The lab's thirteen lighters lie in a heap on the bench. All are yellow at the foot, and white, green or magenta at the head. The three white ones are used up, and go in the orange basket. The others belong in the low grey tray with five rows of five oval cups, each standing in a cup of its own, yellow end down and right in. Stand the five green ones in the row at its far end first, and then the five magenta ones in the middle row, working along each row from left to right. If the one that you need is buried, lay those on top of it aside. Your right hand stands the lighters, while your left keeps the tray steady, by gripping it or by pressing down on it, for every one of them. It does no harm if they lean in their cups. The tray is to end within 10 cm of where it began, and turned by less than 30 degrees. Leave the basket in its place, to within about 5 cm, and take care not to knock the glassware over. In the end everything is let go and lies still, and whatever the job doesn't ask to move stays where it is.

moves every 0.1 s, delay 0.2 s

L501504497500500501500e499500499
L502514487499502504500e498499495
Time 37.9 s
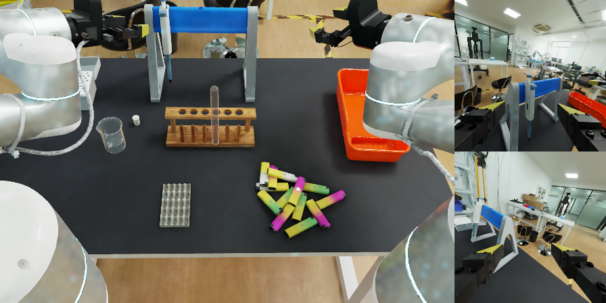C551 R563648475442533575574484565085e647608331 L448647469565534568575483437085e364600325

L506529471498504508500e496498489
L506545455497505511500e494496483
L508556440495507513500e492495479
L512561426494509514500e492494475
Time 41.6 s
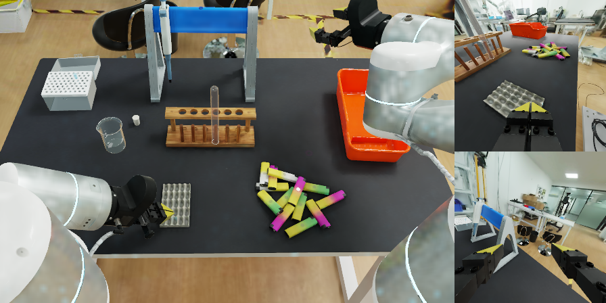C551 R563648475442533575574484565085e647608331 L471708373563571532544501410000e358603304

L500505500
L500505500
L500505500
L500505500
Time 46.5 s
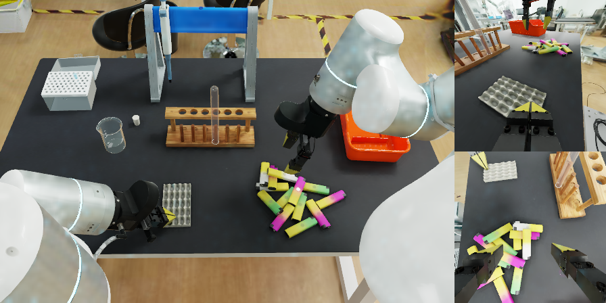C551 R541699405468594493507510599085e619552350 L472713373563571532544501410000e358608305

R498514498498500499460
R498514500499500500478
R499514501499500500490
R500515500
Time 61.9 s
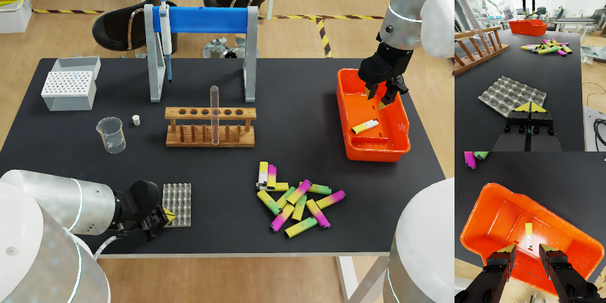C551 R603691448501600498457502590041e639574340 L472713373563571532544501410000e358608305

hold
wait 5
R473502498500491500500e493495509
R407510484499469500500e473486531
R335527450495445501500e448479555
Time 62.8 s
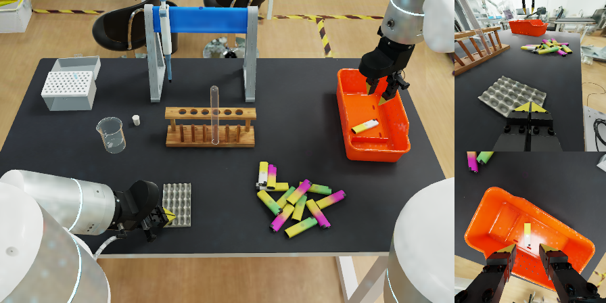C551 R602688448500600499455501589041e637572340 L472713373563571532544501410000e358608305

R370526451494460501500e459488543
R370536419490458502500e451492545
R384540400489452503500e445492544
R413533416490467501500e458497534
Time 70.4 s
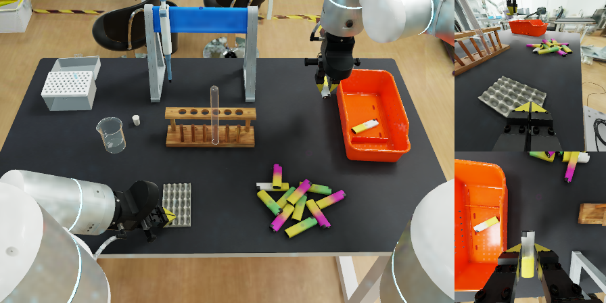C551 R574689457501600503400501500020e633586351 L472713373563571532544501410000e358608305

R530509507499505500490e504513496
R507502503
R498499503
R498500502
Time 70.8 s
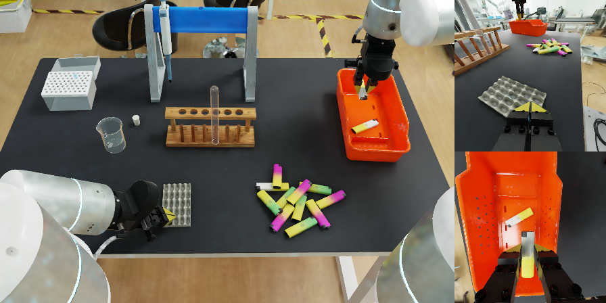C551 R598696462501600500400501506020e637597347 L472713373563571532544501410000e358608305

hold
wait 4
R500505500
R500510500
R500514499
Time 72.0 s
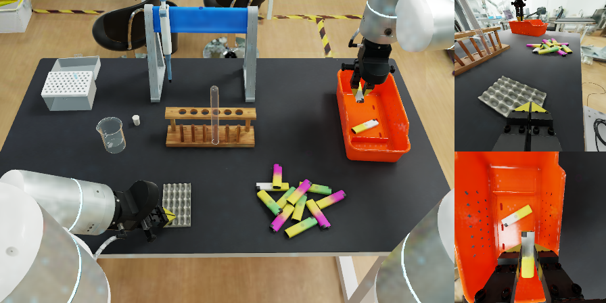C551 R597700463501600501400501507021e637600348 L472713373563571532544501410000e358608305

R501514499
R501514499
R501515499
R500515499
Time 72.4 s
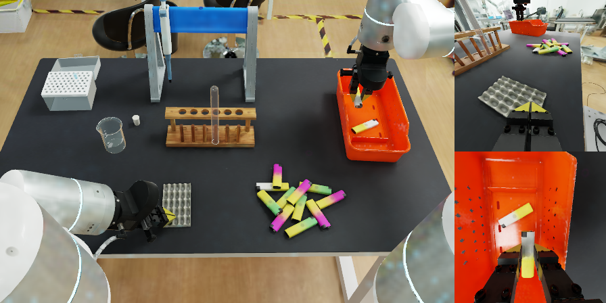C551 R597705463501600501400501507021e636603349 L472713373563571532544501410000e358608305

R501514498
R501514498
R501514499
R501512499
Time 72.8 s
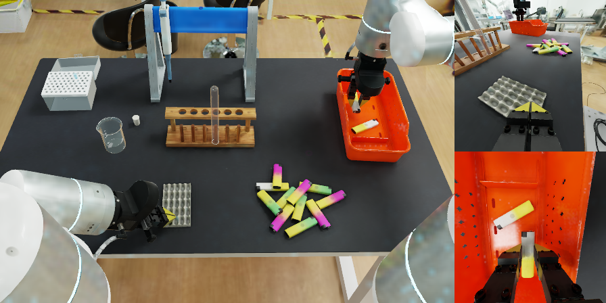C551 R597710463501600501400501507021e636606349 L472713373563571532544501410000e358608305

R501509499
R501505499500499500514
R500503499500499500510
R500501499500500500506
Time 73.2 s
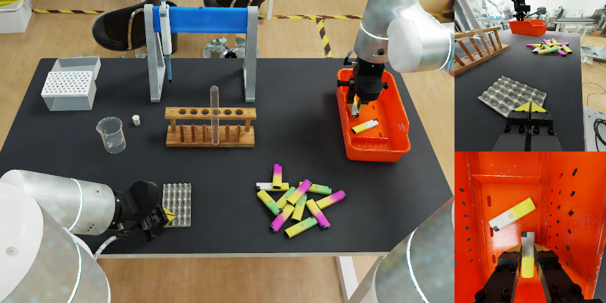C551 R597714463501600501400501507022e635608349 L472713373563571532544501410000e358608305

hold
hold
hold
R501491499
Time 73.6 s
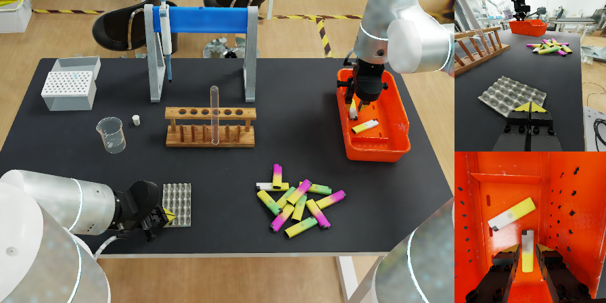C551 R597714463501600501400501507030e635608349 L472713373563571532544501410000e358608305

R501481499
R500464501500500500512
R499453502501500501512
R498447504501500501508
R498447502
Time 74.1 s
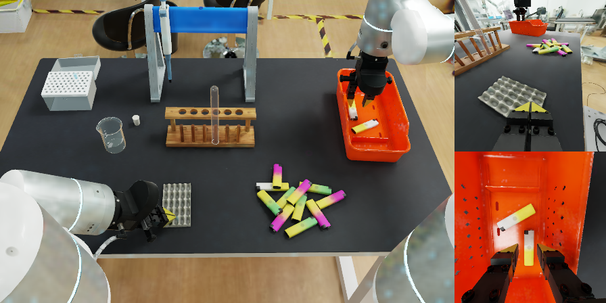C551 R597706462501600500400501507037e636603348 L472713373563571532544501410000e358608305

R498447503
R498447503
R499466502
R499485502
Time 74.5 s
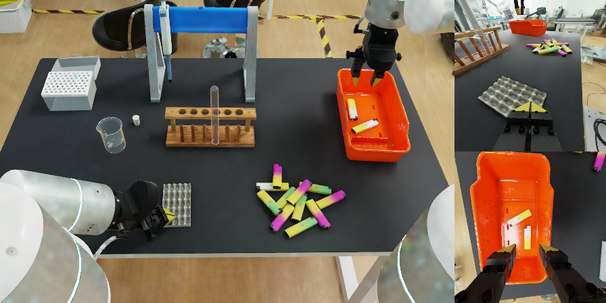C551 R597687462501600499400501507041e637593347 L472713373563571532544501410000e358608305

R499498499
R500499500
hold
hold
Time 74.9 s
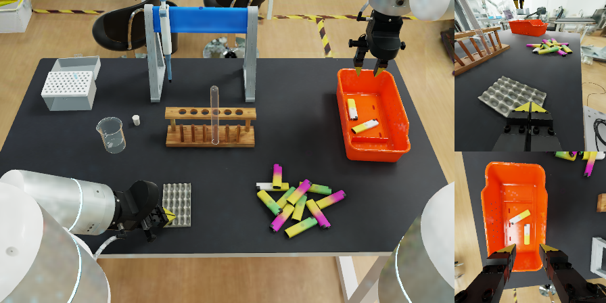C551 R597681463501600500400501507041e638590346 L472713373563571532544501410000e358608305

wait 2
R497501497e501499499
R487506490499500502500e501497497
R472512478497499505500e502494496
R462521463494500507500e503491494
R454528448492502509500e503488492
R451533434489504511500e504485490
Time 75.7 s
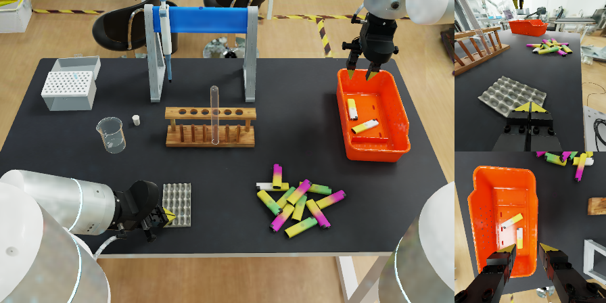C551 R589682458494600499400495508041e638588345 L472713373563571532544501410000e358608305

R452535420485506512500e504483489
R456535411481509511500e503482489
R461533406479513511500e503481488
R466530405477518510500e502479488
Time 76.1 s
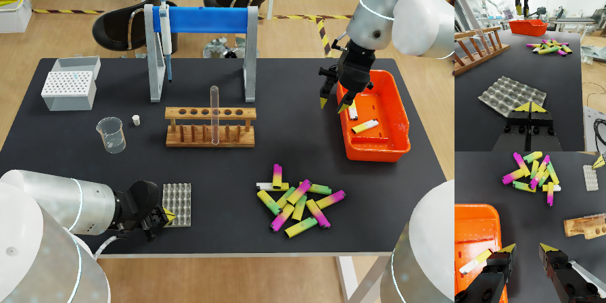C551 R568691435475596486404478519041e639582341 L472713373563571532544501410000e358608305

R476527405475521508500e502478487
R484523409474523507500e501478487
R492520417475524505500e501479487
R498517426476524502500e500481488
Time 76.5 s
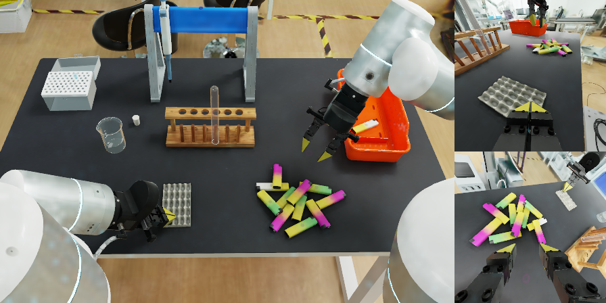C551 R554699404454583469419475553041e640574337 L472713373563571532544501410000e358608305

R502514436478522500500e499483490
R504511447482519499500e499486492
R504509460486514499500e499489494
R503506473491508499500e499494497
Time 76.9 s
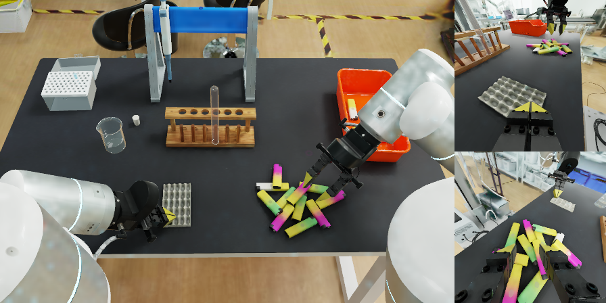C551 R553704381440571465443492582041e640567333 L472713373563571532544501410000e358608305

R501503487496503500500e500497499
R501501495
R501501498
R501501498
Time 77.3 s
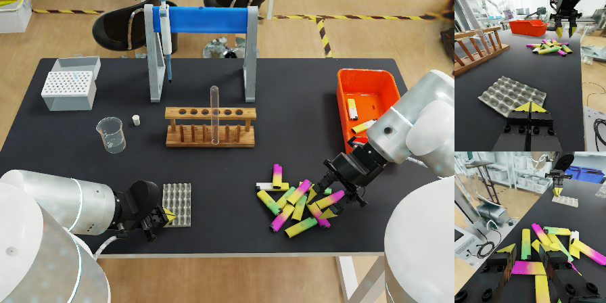C551 R554706373436568464452501588041e640565332 L472713373563571532544501410000e358608305

hold
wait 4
R498506499501500500489
R496511498501500500489
R495514495500500500493
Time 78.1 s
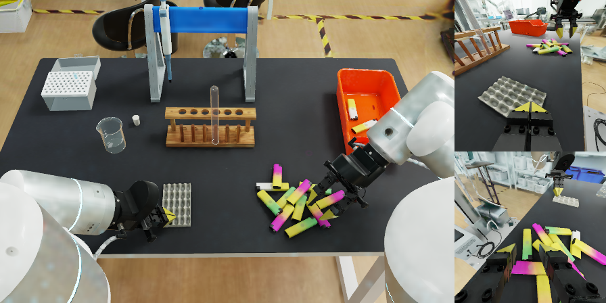C551 R554706372436568464452501588040e640565332 L472713373563571532544501410000e358608305

R495514495
R497512497
R498509499
R499507500
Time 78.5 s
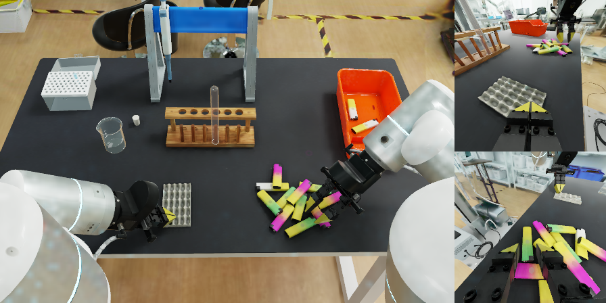C551 R552711371436568465452501588031e640569333 L472713373563571532544501410000e358608305

R498507500
R498507499
R498507499
R499505500
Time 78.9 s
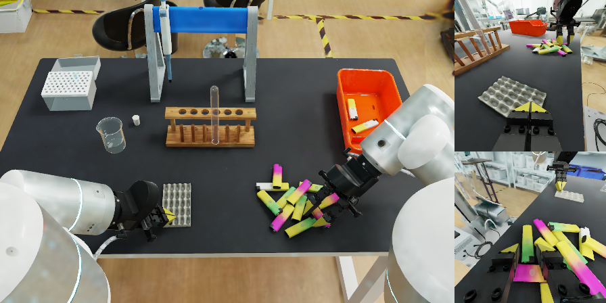C551 R552713371436568465452501588031e640571335 L472713373563571532544501410000e358608305

R500503501
R500502501500499500481
R500502501500499500481
R500501500500500500489
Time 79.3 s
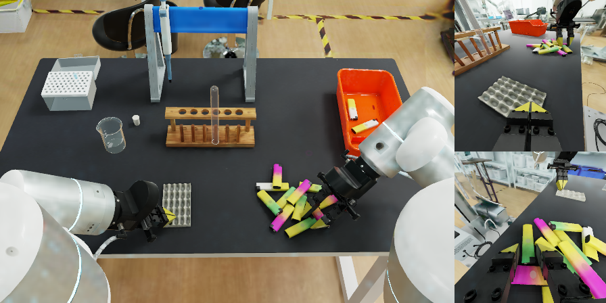C551 R551714370436568464452501588027e641572335 L472713373563571532544501410000e358608305

R500500500500500500492
R500500500500500500492
R500500500500500500492
R500496500
R500493500
R500482500
R499474501
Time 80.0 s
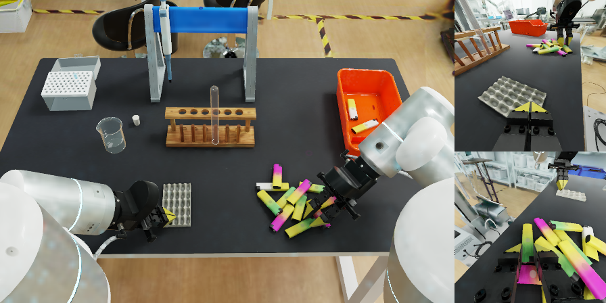C551 R552714370436568464452501588020e640571335 L472713373563571532544501410000e358608305

R498468502
R497466502
R497478501
R498490502
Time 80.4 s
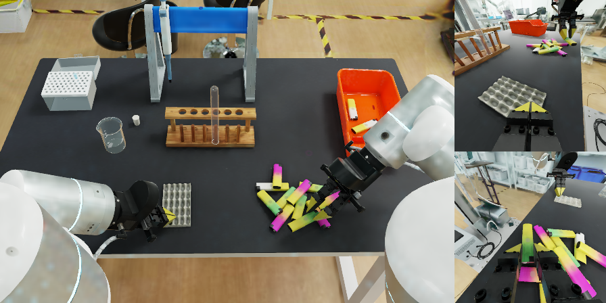C551 R552705370436568464452502588020e640565332 L472713373563571532544501410000e358608305

R498497500
R499498500
hold
hold
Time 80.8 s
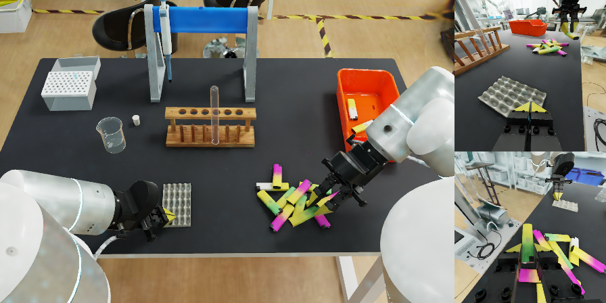C551 R552701370436568464452501588020e639561330 L472713373563571532544501410000e358608305

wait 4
R488497505505494501490e498502506
R458489516518478506490e492508521
R421477527531461512490e484514538
R394465530538453515490e477518548
R393460525536456516490e476518546
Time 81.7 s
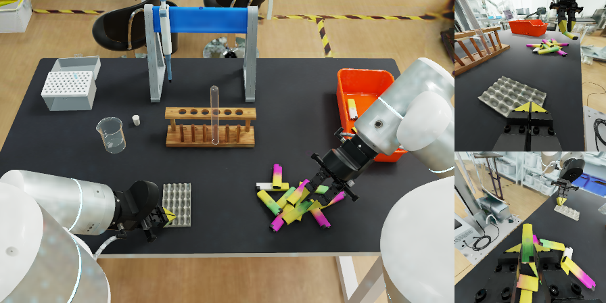C551 R543699374441572464436485575020e637562334 L472713373563571532544501410000e358608305

R421467514525470513490e481513532
R461482506511487506490e490506515
R489495501502497501490
R498500500
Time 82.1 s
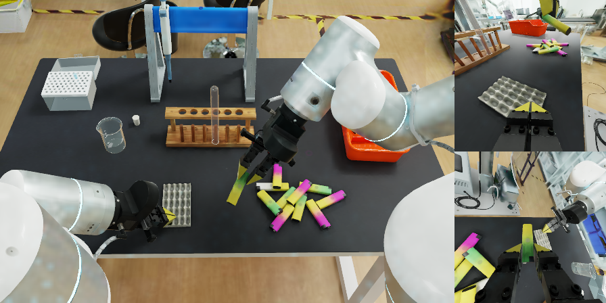C551 R511687382446577466416450522020e630568348 L472713373563571532544501410000e358608305

hold
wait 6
R499500501501499501490e502503499
R496501501505495503490e505510499
R492502501510489506490e508520499
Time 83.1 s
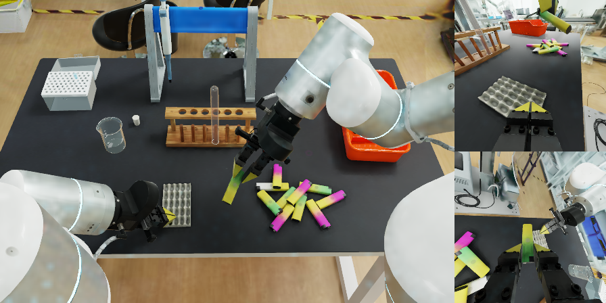C551 R509686382446577466416450520020e630569349 L472713373563571532544501410000e358608305

R487503502514484509490e511531499
R483505504518480511490e513541499
R480507505522477513490e512549499
R476508507525475514490e510555499
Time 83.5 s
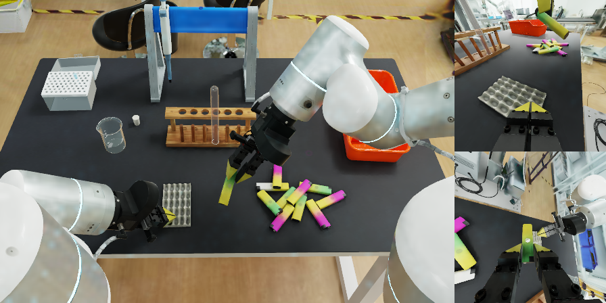C551 R505687382445577468420440495020e633578348 L472713373563571532544501410000e358608305

R473510508527474513490e506560499
R470511510528474513490e502563499
R467511512529475513490e497564499
R465511512529476511490e492564498
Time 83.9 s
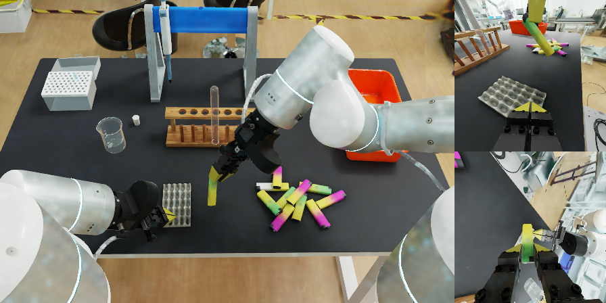C551 R495691385441577476444439444020e636600348 L472713373563571532544501410000e358608305

R464510512529477510490e487561498
R464507514528479509490e484557498
R466507513525482507490e482550498
R469505512522485505490e481543499
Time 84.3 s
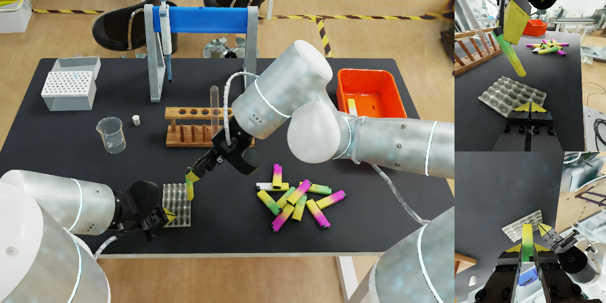C551 R481695389436576487479467408020e633624348 L472713373563571532544501410000e358608305

R474504511518488504490e483535499
R480502508513492503490e486526499
R488502505507496501490e491515499
R495502501503498500490e496506500
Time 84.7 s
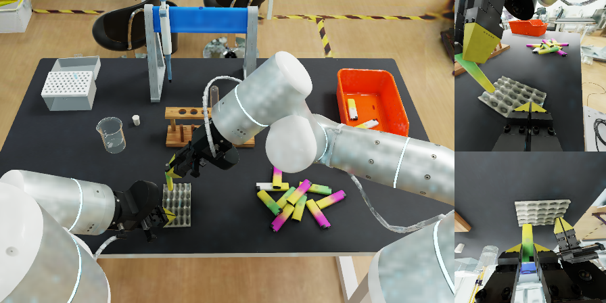C551 R469696394433574496501496400020e626640347 L472713373563571532544501410000e358608305

hold
hold
hold
hold
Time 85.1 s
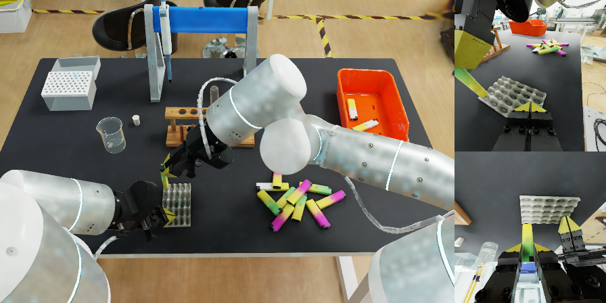C551 R467697395432574498504500400020e624643347 L472713373563571532544501410000e358608305

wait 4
R500501501
R500503501
R500504501
R499504501
R499505501
R499504501
R500504500
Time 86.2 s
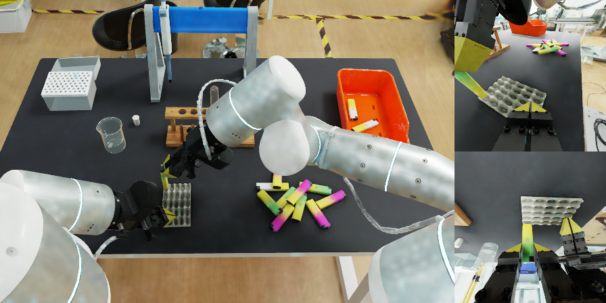C551 R467698395432574498504501400020e624644347 L472713373563571532544501410000e358608305

R500503500
R500503500
R500503500
R501502500
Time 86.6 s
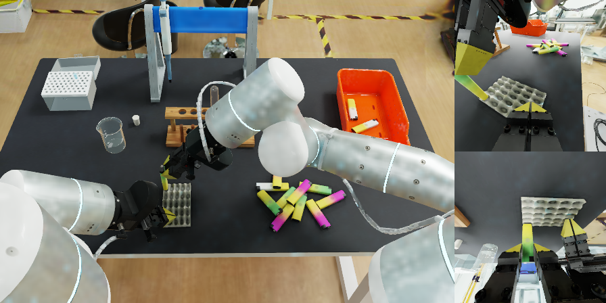C551 R467699395432574498504501400020e624644347 L472713373563571532544501410000e358608305

R501502500
R501503500
R501503500
R501504500
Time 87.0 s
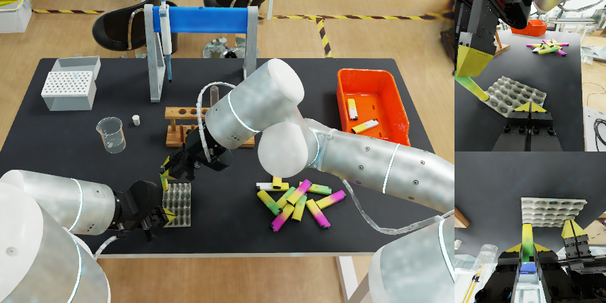C551 R467700395432574498504501400020e623645347 L472713373563571532544501410000e358608305

R500504500
R501504500
R501504500
R501503500
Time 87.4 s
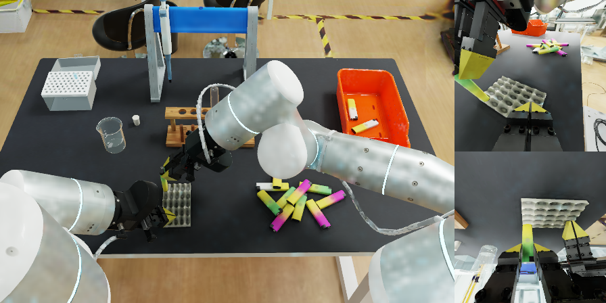C551 R467701395432574498504501400020e623645347 L472713373563571532544501410000e358608305

hold
hold
hold
hold
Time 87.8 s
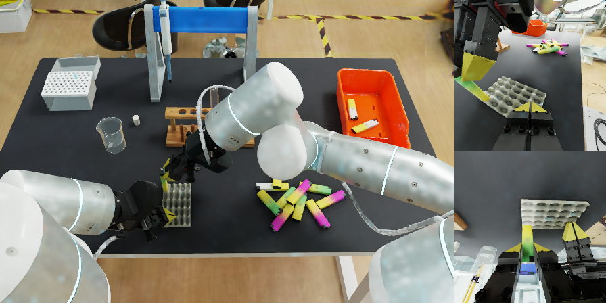C551 R467702395432574498504501400020e623646347 L472713373563571532544501410000e358608305

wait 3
R500500500500500500514
R500500500500500500510
R500500500500500500506
hold
hold
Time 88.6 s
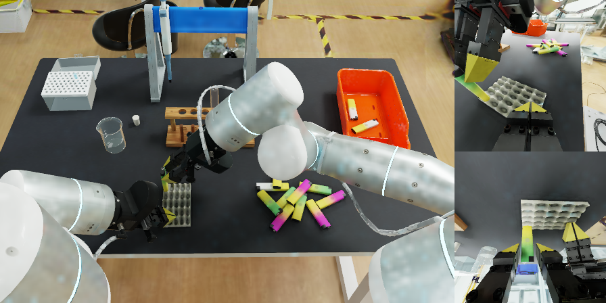C551 R467702395432574498504501400030e623646347 L472713373563571532544501410000e358608305

hold
R505495500
R510489501
R510486501
R507484501
R506485500
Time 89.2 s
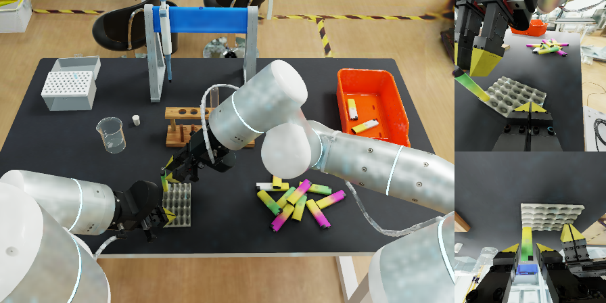C551 R469700395433574498504500400030e625644346 L472713373563571532544501410000e358608305

R506485500
R508474500500500501512
R509463500500500501512
R505471501501500501508
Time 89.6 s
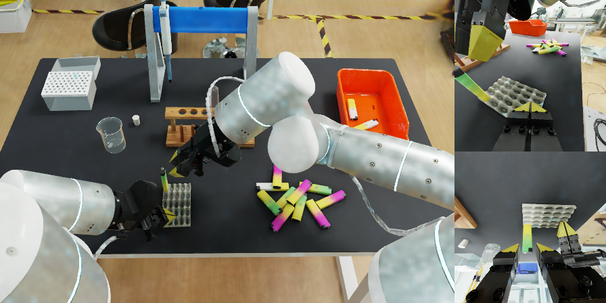C551 R472695395433574498504500400032e628641345 L472713373563571532544501410000e358608305

R500485501
R500497499
hold
hold
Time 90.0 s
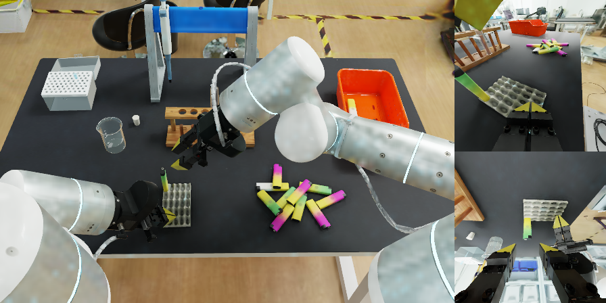C551 R474687396432573498504501400041e630638344 L472713373563571532544501410000e358608305

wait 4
Re500499501
R501500500499501499500e500499501
R501501500498502499500e501499500
R501501500498503500500e501500499
R503502499497505499500e502500497
R505505497496506499500e503499496
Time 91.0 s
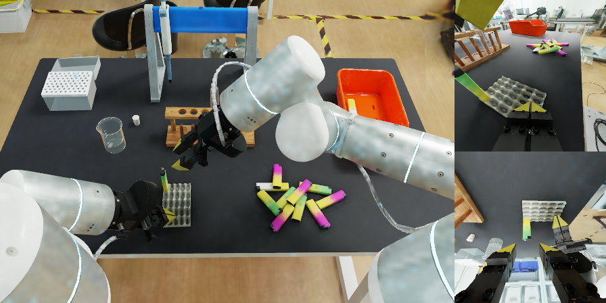C551 R474687395432574498502499400041e630637344 L472713373563571532544501410000e358608305

R505505497496506499500e504499496
R506506497495507498500e504499496
R507506496494508498500e504500495
R508506496493509498500e505500494
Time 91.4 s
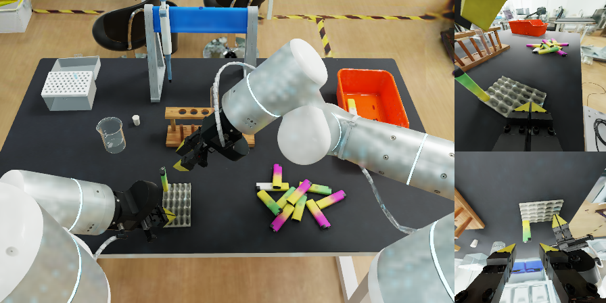C551 R476688395433574500493494400041e631637343 L472713373563571532544501410000e358608305

R508507497493511498500e505499493
R509507497493511498500e505499493
R509506496492512498500e506499493
R510507496492513498500e506499492
